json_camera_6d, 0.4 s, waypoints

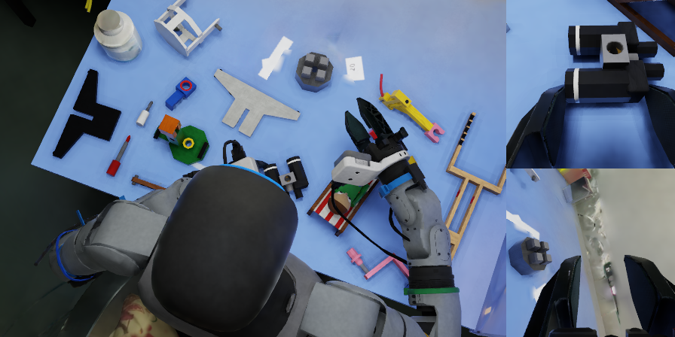R 155 -87 868, -45 -84 30, 34 -48 -81, 33. L 26 23 1005, 81 -13 57, 30 93 -22, 56. Camera 1008, 0 -22 -98
{"right": {"position": [0.155, -0.087, 0.868], "rotation": [-0.823, 0.266, -0.502, 0.340, -0.477, -0.810], "gripper": 0.033}, "left": {"position": [0.026, 0.023, 1.005], "rotation": [0.496, -0.351, -0.794, 0.303, 0.927, -0.221], "gripper": 0.056}}

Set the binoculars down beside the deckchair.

{"right": {"position": [0.155, -0.087, 0.868], "rotation": [-0.823, 0.265, -0.503, 0.341, -0.477, -0.810], "gripper": 0.033}, "left": {"position": [0.026, 0.026, 1.014], "rotation": [0.496, -0.351, -0.794, 0.301, 0.927, -0.222], "gripper": 0.015}}
